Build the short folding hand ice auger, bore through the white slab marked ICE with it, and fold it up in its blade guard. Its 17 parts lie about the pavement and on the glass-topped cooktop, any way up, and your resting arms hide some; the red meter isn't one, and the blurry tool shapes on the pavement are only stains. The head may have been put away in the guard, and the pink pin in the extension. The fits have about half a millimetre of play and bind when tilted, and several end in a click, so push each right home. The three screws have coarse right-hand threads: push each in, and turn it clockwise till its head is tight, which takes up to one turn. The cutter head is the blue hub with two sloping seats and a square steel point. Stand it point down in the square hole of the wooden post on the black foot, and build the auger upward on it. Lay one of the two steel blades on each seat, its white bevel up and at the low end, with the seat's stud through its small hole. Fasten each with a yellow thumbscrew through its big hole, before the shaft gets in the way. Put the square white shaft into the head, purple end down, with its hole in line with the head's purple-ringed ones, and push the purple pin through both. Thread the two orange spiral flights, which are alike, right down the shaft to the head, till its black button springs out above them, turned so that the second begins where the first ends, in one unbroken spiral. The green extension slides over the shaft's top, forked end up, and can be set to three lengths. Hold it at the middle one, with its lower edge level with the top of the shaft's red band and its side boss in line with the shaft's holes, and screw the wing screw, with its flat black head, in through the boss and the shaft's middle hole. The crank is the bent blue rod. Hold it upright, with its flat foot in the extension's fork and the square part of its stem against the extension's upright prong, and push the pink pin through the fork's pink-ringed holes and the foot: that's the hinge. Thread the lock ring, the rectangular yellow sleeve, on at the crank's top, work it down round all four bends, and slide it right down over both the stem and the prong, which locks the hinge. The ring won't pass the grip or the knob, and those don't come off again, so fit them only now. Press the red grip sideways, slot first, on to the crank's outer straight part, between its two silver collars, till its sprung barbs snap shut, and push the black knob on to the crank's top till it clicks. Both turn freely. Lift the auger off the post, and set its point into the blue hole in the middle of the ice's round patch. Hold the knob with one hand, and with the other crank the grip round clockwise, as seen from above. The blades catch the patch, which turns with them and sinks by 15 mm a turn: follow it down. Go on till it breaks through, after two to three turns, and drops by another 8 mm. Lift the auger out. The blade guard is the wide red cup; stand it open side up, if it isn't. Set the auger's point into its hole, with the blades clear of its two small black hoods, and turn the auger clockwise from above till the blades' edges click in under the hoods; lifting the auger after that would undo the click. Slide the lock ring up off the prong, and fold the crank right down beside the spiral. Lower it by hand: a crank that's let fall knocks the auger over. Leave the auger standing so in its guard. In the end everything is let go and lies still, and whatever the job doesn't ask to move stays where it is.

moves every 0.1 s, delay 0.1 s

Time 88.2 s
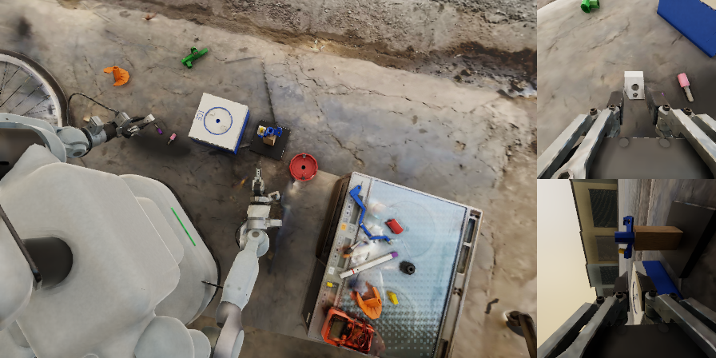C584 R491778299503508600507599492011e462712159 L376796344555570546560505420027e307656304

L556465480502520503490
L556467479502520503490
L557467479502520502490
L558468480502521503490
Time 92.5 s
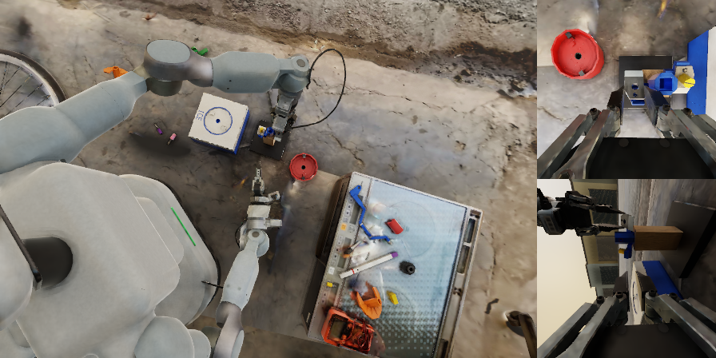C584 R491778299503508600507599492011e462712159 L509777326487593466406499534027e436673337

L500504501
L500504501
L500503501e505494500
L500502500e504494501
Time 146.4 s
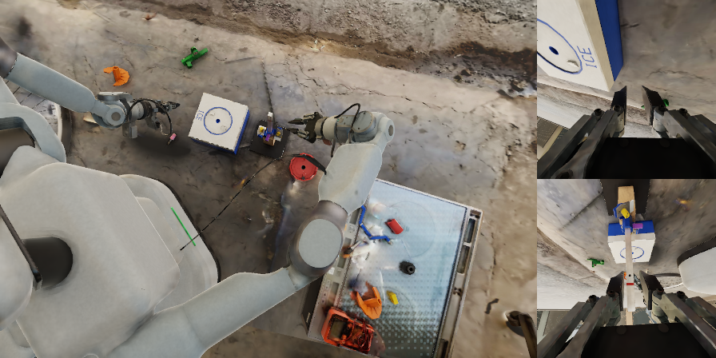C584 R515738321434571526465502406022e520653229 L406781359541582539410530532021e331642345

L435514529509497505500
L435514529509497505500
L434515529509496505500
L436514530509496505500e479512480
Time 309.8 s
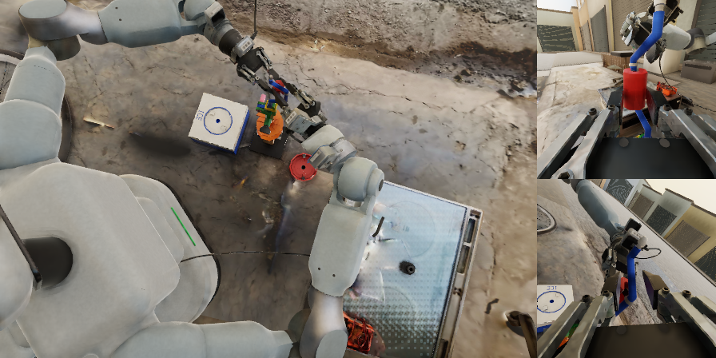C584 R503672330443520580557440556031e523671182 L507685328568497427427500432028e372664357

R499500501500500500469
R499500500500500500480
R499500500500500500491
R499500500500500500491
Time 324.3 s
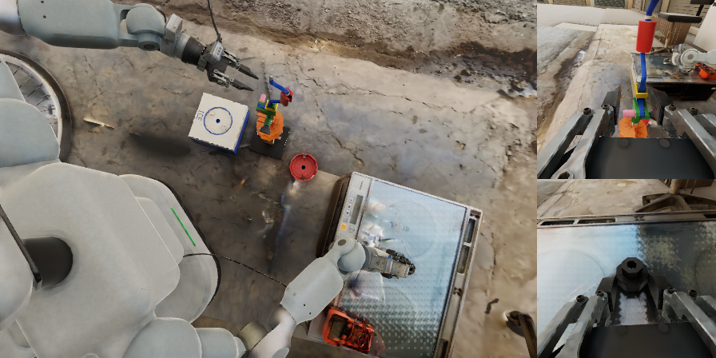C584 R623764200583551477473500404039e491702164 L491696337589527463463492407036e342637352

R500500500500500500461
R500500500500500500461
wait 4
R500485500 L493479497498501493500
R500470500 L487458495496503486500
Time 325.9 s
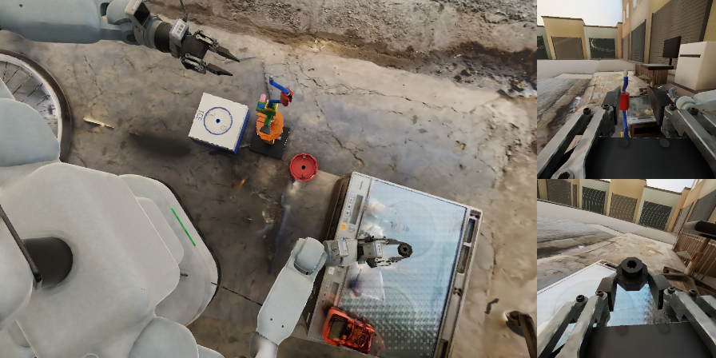C584 R603725223600507506508468405040e484696144 L481664334588489455454498411036e336628349

R463460538483484481490
R464461538482484481490e501488486
R464463539482485481490e502488488
R464463536483486480490
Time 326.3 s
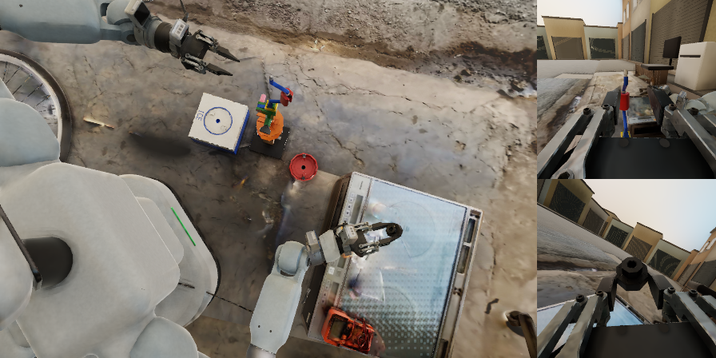C584 R588707240594483530515442420040e486690138 L481664334588489455454498411036e336628349

R463462538482487479490
R464462538482488478490
R463462540483489478490
R463463540482490477490e509490497
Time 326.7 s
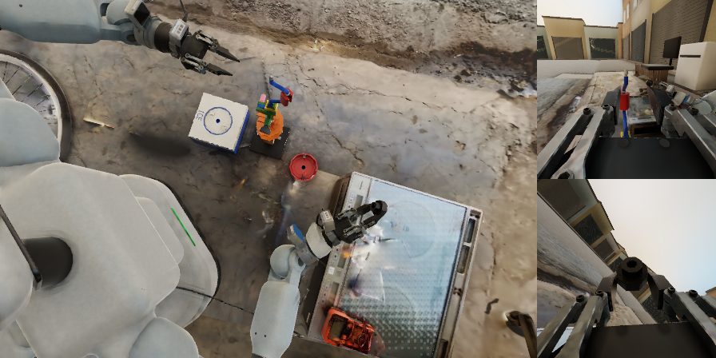C584 R572692256577466554506419441040e490684135 L481664334589489455454498411036e336628349

R462463540483491476490e508492500
R464464538484493475490
R463465540485494474490
R462465541485495473490
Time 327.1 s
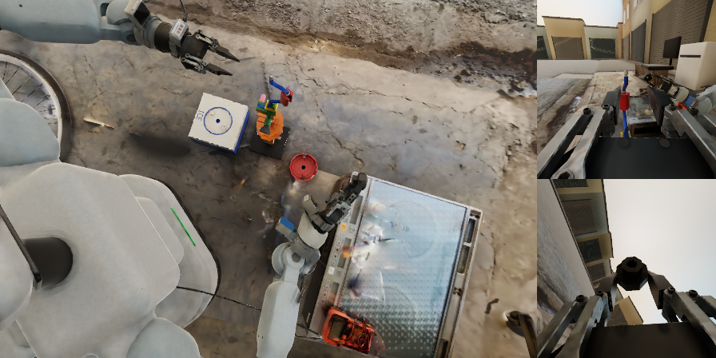C584 R555678274555458572480409463040e494680136 L481664334589489455454498411036e336628349

R461466541486497473490
R461466541487499472490e511502513
R459468543489500471490e508510518
R461467542491501471490
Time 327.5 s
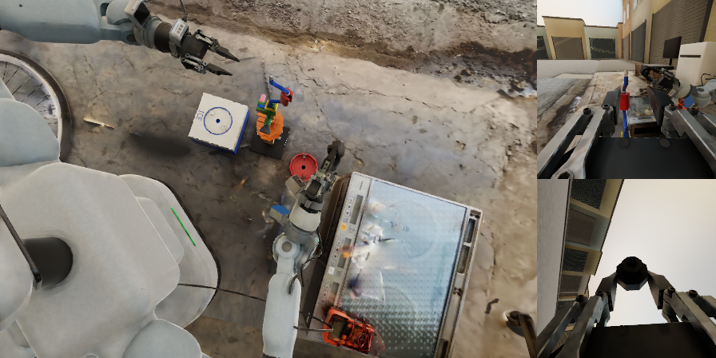C584 R538666291534457583444420481040e501679141 L481664334589489455454498411036e336628349

R461469542492502471490
R459470543494503470490e509516531
R457473544496504470490e502526537
R460475543498506471490
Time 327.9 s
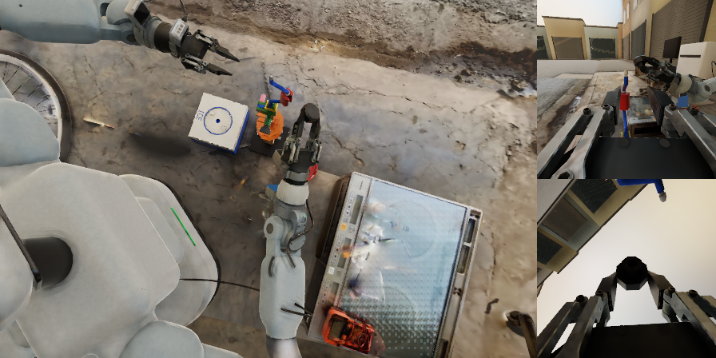C584 R520656310517456588413451492040e505683152 L481664334589489455454498411036e336628349

R462480541499507471490
R462484541500506472490
R471499532501505480490e491523534
R481510522501503486490e483524524
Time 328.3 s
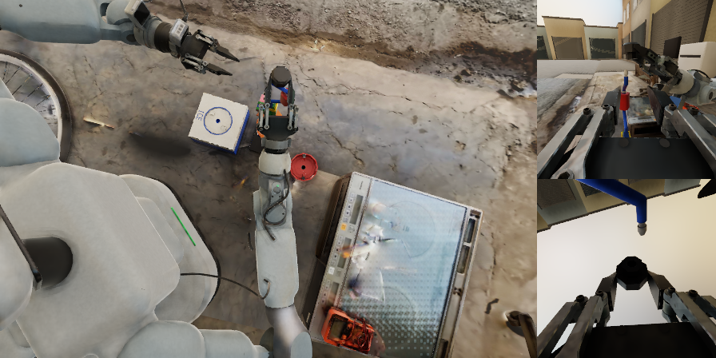C584 R504649326506451587400491502040e507690168 L481664334589489455454498411036e336628349

R495513510500502494490
R502505502
hold
hold
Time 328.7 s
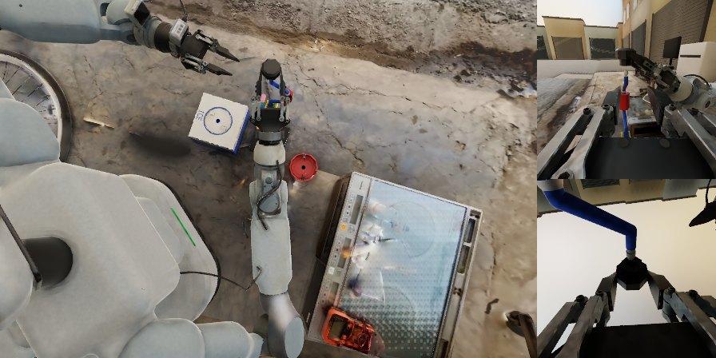C584 R501652330503451587400500504040e503695173 L481664334589489455454498411036e336628349

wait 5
R501502500500501501490
R502506500501502502490
R501508500
R500510501
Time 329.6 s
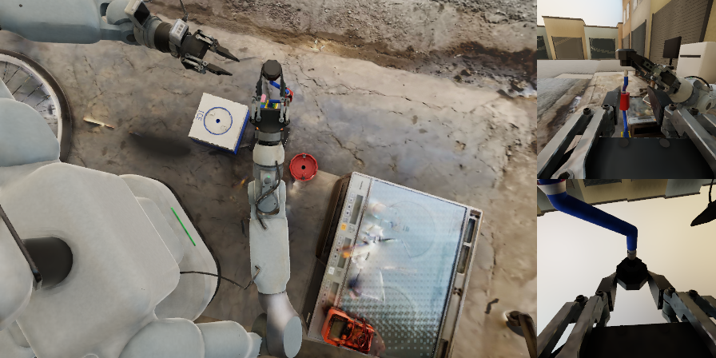C584 R501653330505449586400499505040e502697174 L481664334589489455454498411036e336628349

R500511501e487510499
R500511501e485512499
R503512500
R503511500499500500490
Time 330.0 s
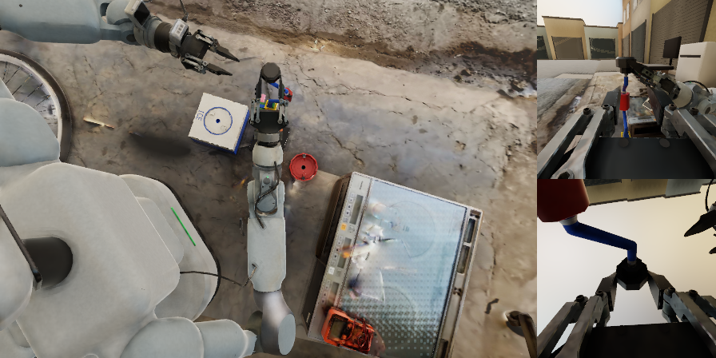C584 R501657330505449586400499505040e498700174 L481664334589489455454498411036e336628349

R501508501
R501507501e489508499
R500508501e486510499
R502510500498501501490
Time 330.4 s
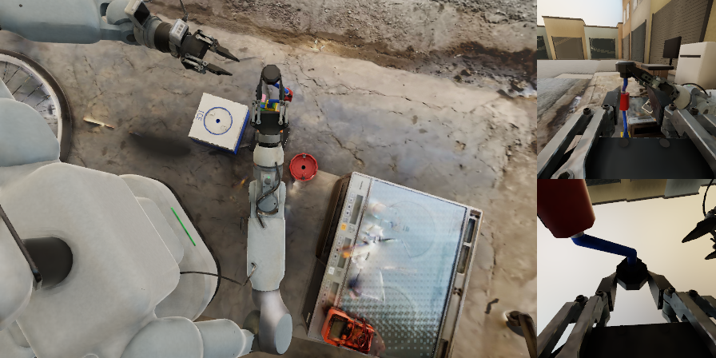C584 R501659330505450586400499505040e496701174 L481664334589489455454498411036e336628349

R502507500
R501506501
R502508501e491506500
R502508501e491506500
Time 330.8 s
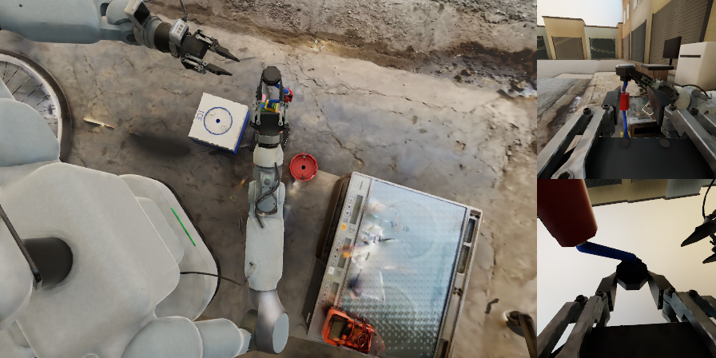C584 R501660330505450586400499505040e494703174 L481664334589489455454498411036e336628349

R502507501
R501507502
R501507502
R501507502
R501507501
R501507501
R501507502
R501507502
R501507501
R501507501
R501507501
R501507501
R501503501499500501514
R501499500500500500510
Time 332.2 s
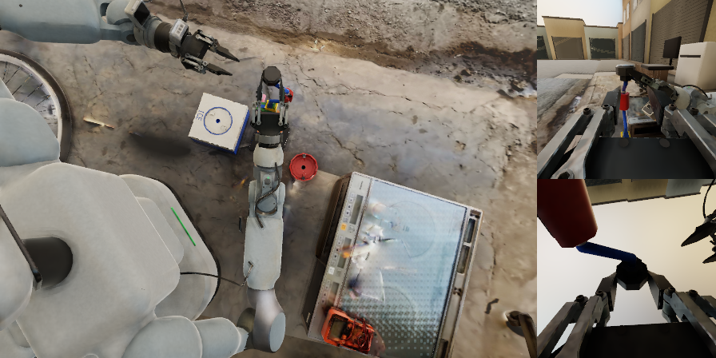C584 R501660330505450586400499505040e492704174 L481664334589489455454498411036e336628349

R500499500500500500508
R500496499e497502501
R500496499
R500495499
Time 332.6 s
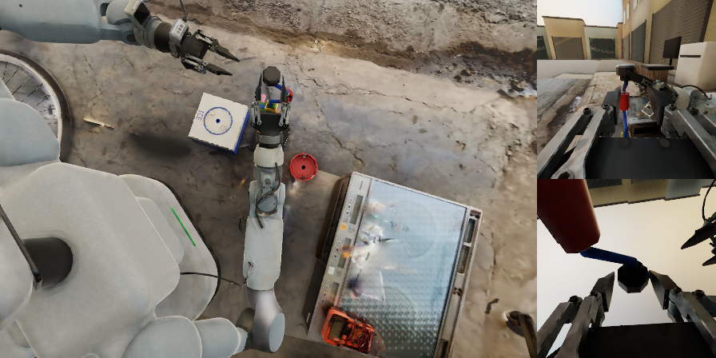C584 R502661331506451587400498506048e491705174 L481664334589489455454498411036e336628349

R499495500
R499495500
R499495499
R499496499
R499496499
R500496500
R500496500
R500495499
R499495499
R499495499
R500495500
R500495500
R499504484 L481511487500499501520
R498513469 L462521475501498501520
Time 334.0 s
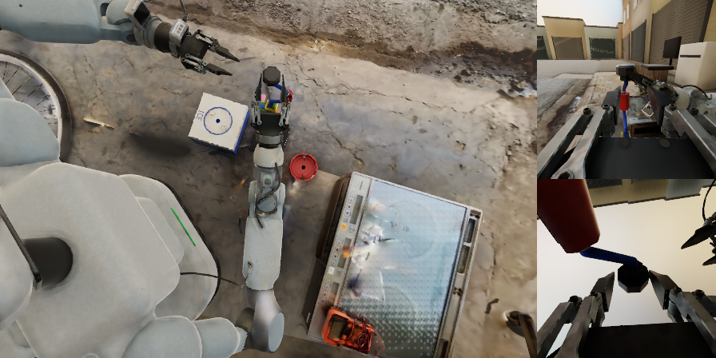C584 R501661330506450587400498505048e490705172 L479664333589489455455499411039e336626348

R498501467 L454535467500498503514
R497479472e490497474 L456537466499498503500
R497464472e490497477 L462542469499498503500
R499465471 L466543472499496501500
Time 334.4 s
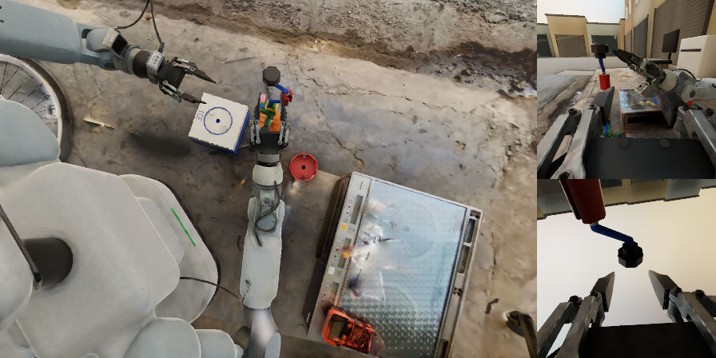C584 R501661318506451587400498505048e488703162 L463676322590492457457499410055e330619343

R499478482 L477553476500495501500e471549477
R498489494 L486563477500495501500e476563478
R499496499 L506569486499495501500e495570494
R500497499e492506502 L524572495499495501500e513573506
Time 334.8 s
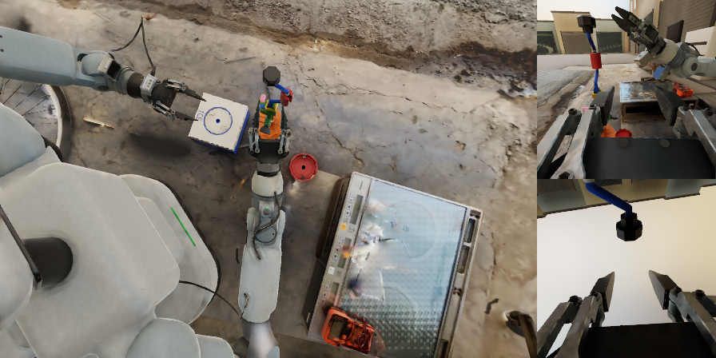C584 R501654312506451587400498505048e487701156 L456691317592494462462499408055e322631336

R500497499e491507503 L542570504500496502500e518587502
R500496499 L555567511501497502500e519604486
R500496499 L567559518501497501500e526614476
R500496499 L576549522e539613473
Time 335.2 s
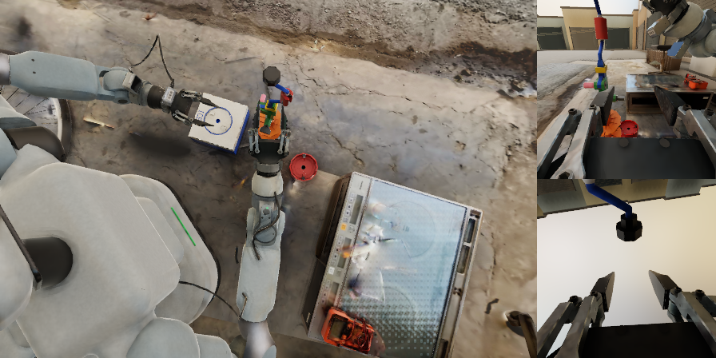C584 R501655312506451587400498505048e485702156 L465711320595497468468498405055e324655333

R500495499 L576535526501499499500e550597477
R499496500 L565522532501497499500
R499496500e494505503 L533512523
R499496499e494504503 L510505509e509511496
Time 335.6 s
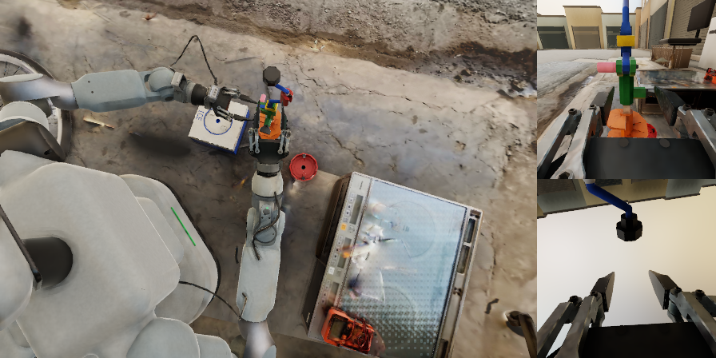C584 R500654312505451587400498505048e485702157 L491724329595497469469499405055e339688325

R501496499 L499503502e500503496
R500496499 L499502502
R500496499 L499502501
R500495499 L499502501
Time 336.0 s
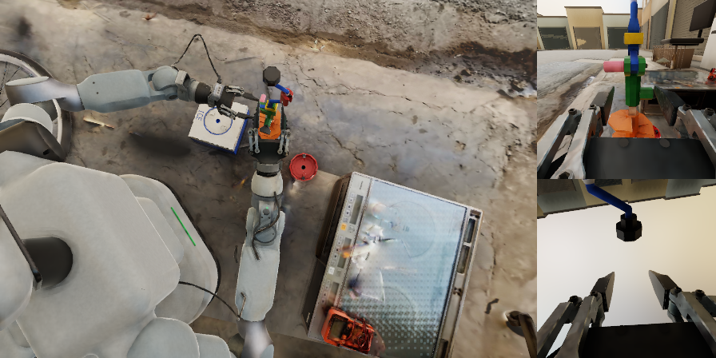C584 R501654312506451587400498506048e483703157 L492725330595497470470499405055e341691324

R500496499 L499502501
R500496499 L499502501
R500496499 L499502501
R500496499 L499502501
R500496499
R500496500
R499497500
R499498500
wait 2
L509501497501500501493
L516501495501500501493
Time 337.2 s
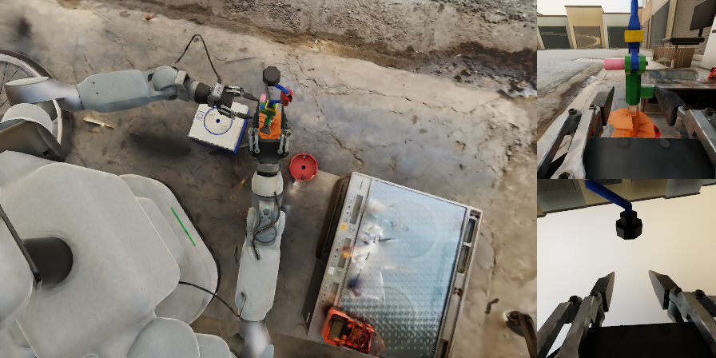C584 R501654312505450586400498505048e483703157 L492726330595498470470499405055e342692323

L515497494501501500495e512520483
L513498495e511523478
L512496500
L510497500
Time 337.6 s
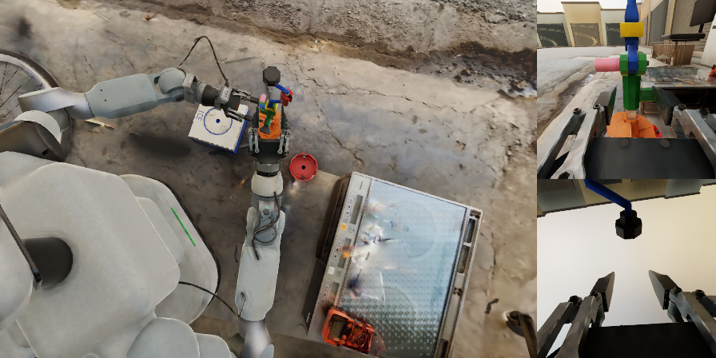C584 R500654312505450586400499505048e483703157 L497727327595500469469500405049e346698318

L508497500e509515483
L507499497e511519476
L507497501
L507498501
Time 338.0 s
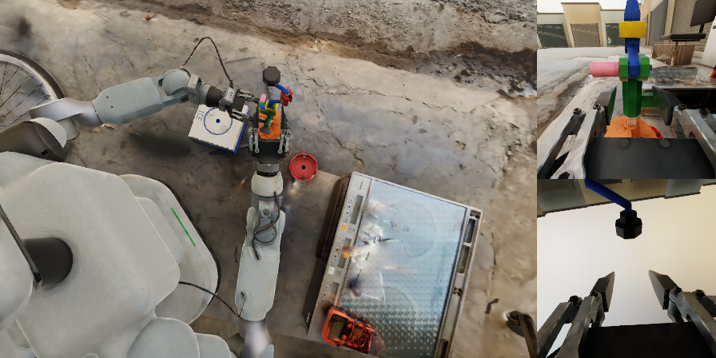C584 R500654312505450586400499505048e483703157 L501726327595499469469500405049e350703312

L508498499e512513483
L507498498e513516477
L504496502
L501497504
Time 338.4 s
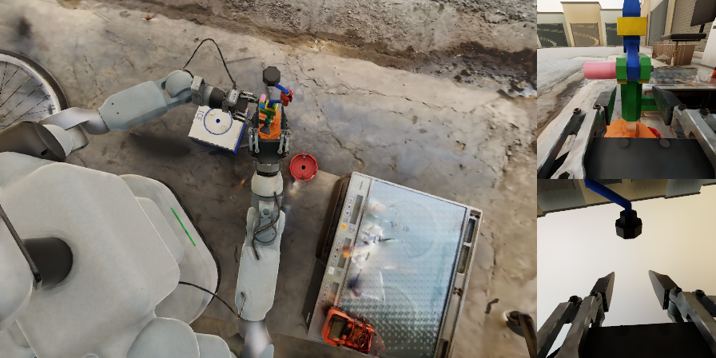C584 R500654312505450586400499505048e483703157 L503727326595500469469500405049e353707306

L501498501
hold
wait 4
L500500500500500500460
L500500500500500500460
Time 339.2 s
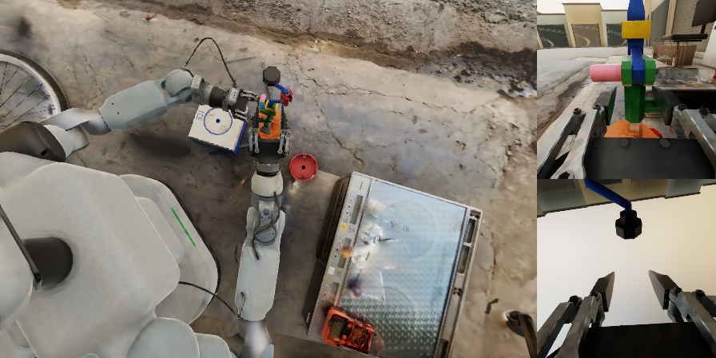C584 R500654312505450586400499505048e483703157 L503726326595499469469500405044e354708306

L500500500500500500462
L500500500500500500475
L500500500500500500475
L500500500500500500475
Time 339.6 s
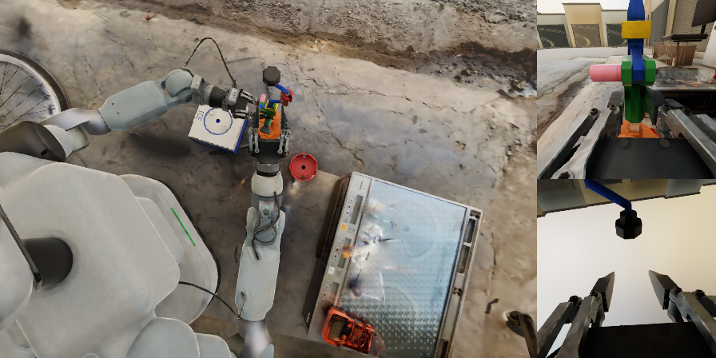C584 R500654312505450586400499505048e483703157 L503726326595499469469500405026e354708306

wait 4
R494525502493497509500
R488550504486494518500
R483564504483492521500 Le507508485
R483563503483492520500 Le508510482
R483563503483492520500
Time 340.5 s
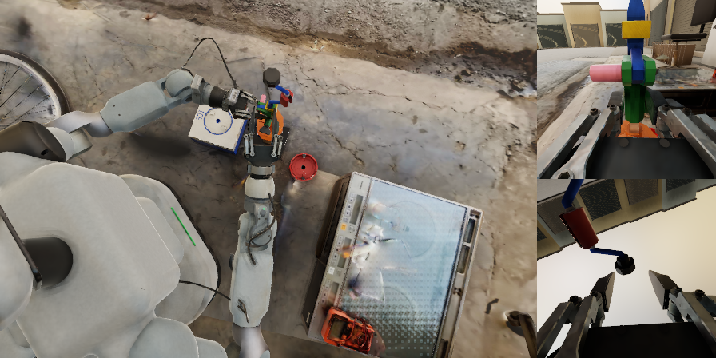C584 R496673314508469595403475500048e481702152 L503726326595499469469500405026e355709304

R483562503483492521500 L499500502
R483563503483492521500
R484563503483493520500 Le506506488
R485563503482493520500 L499492500e505506487
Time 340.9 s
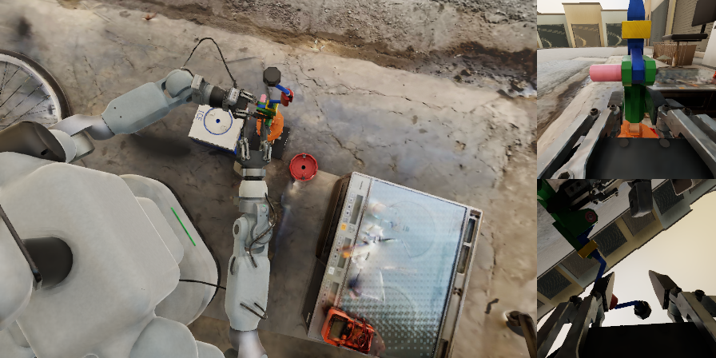C584 R489698315502494600416446499048e480701149 L503726326595499469469500405026e356710301

R485563503483492520500 L500485502
R486561504483492520500e498508512 L500478501
R487562504483493520500e498510516 L501473501
R489560504484494520500 L501471501
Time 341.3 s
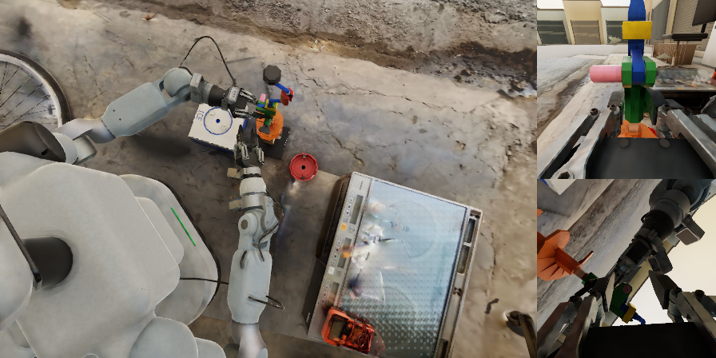C584 R481723317488519597436424506048e480703153 L503723326595501469469499405026e357711299

R488563503483493520500 L500471501
R487563503482493521500 L500471501
R488563504483493520500 L501471501e501501499
R488563504483493520500e520502536 L480470507500494497490e480496485
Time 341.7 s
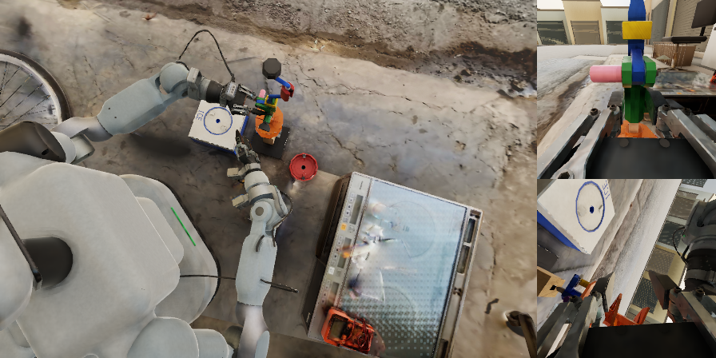C584 R474748318469535588460411521048e481707163 L503716326595501469469499405026e354710298

R489565502482493520500e524499540 L460469513500488497490
R496542500489496510500 L447475515501486498490
R502516500496499502500 L446478514501486498490
R502502499e517490500 L446485514500485498490
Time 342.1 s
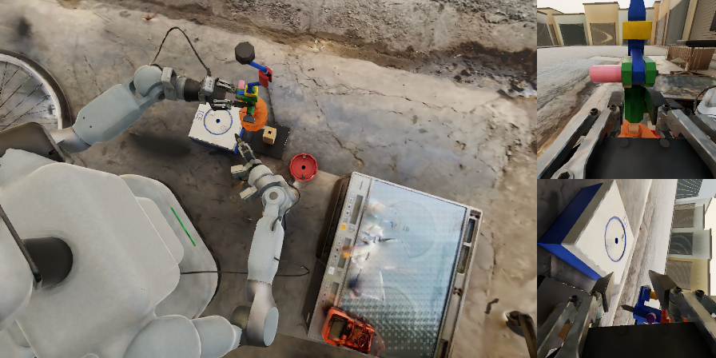C584 R470766319455542578476409535048e487707175 L487708332599501485485499401026e341706287

Re521488500 L445491514501485498490
R502504497 L445500514501485498490e461466462
R500503497 L446504515500485498490e464463469
R501501498e513491499 L455514511500489499490
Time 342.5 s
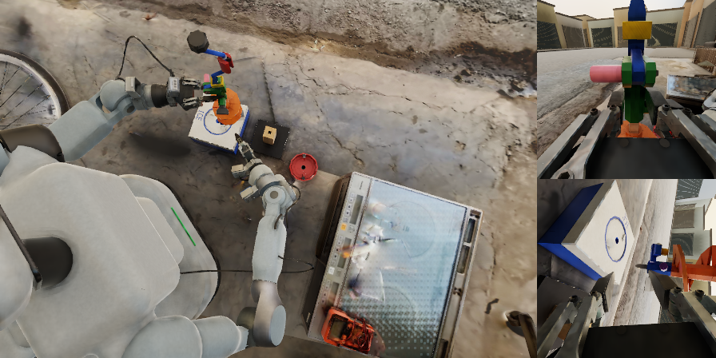C584 R470766319454542578476409535048e492704176 L464708338600499508508500400026e327695269

R501501499e516489500 L463518509500491499490
R501502498 L477522507500493499490e489487496
R500501498 L488526505500496499490e490491509
R502501498 L497515499
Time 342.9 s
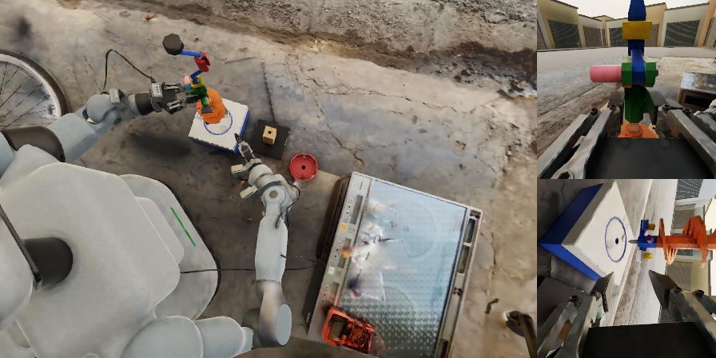C584 R469766319454542578476409535048e496702176 L451718342598499520520500402026e321688262

R502501498e507495499 L500502499
R502501499e506495499 L503492501
R502501498 L503492501
R501501498 L503492501
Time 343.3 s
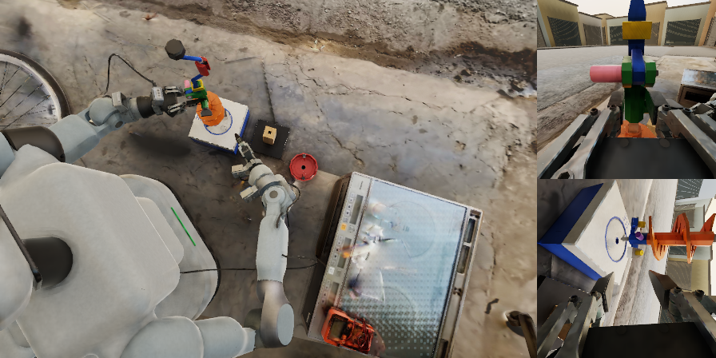C584 R470766319454542578476409535048e497701176 L450722342598500520520499402026e320687264

R501501498 L503492501
R501501498 L502491501
R501501499 L502493500
R501501499 L502495500
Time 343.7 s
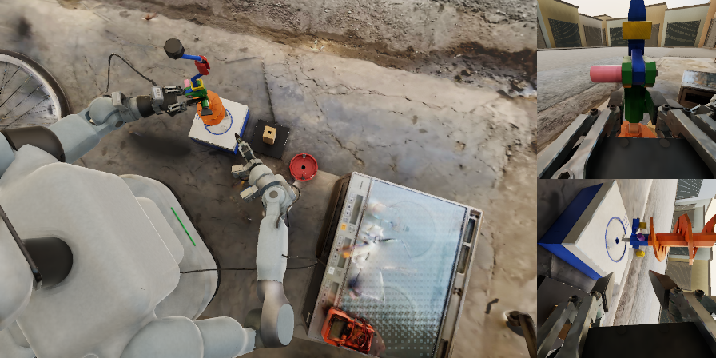C584 R470766319454542578476409535048e497701176 L450721342598499520520499402026e320687264

L501496500
L501496500
L501496500
L501496500
L501496500
L501497500
L501498500
hold
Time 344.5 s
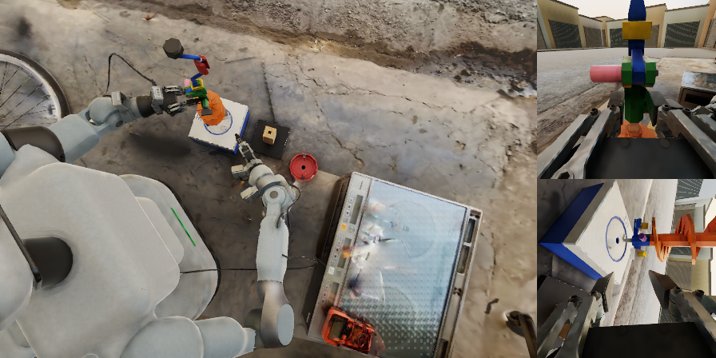C584 R470767319454543578477410535048e497701176 L451720342598498520520499402026e320687264

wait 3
L499505500
L499510500
L499515500
L499516500e496497511
L499515500e495497513
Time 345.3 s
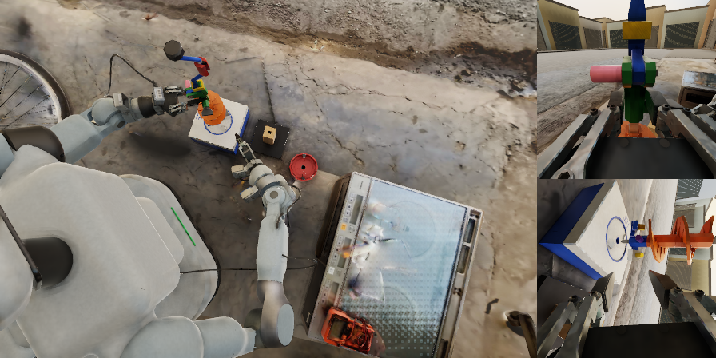C584 R470767319454543578477410536048e497701176 L451722342598497520520500402026e321688265

L498516499
L498517498
L498517499
L497519498
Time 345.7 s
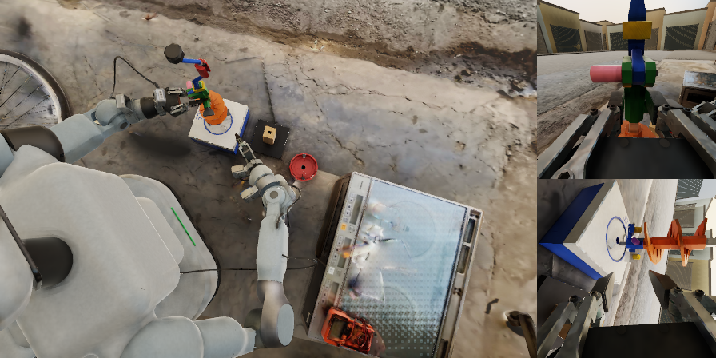C584 R470767319454543578477410536048e497701176 L451724342598495520520500402026e320688268

L497522498498500503490
L496525497498500504490
L495527497497500504490
L494528497497500505490
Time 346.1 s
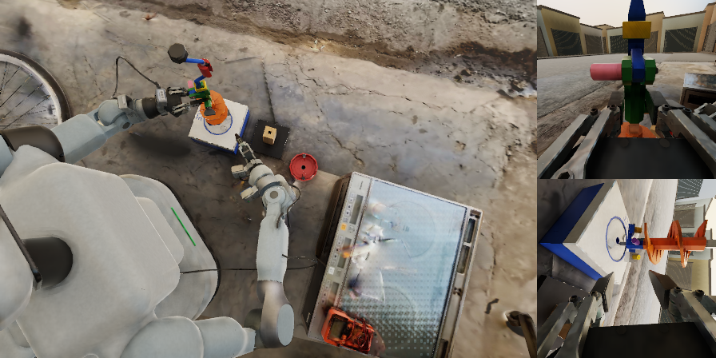C584 R470767319454543578477410536048e497701176 L452724343598492520520501402026e321690269

L493528497497500506490
L493527496497500506490
L493527496497500506490
L493527496497500506490
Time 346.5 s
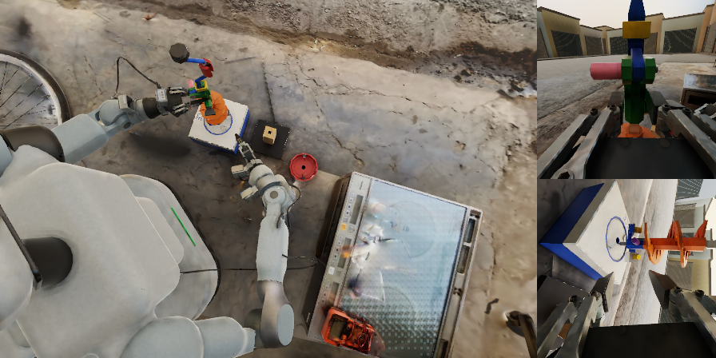C584 R470767319454543578477410536048e497701176 L453724343598492519520501402026e322690269

L493527496497500506490
L493527496497500506490
L493527496497500506490
L493527496497500506490
L493527497497500506490
L493527497497500506490
L493527496497500506490
L493527496497500506490
L493527496496500506490
L500500500500500500490
hold
L499503500
L499503500
L499503500
L499500500
L499497500
L496498498499500502490
L494500496498500503490
L493501496498500503490
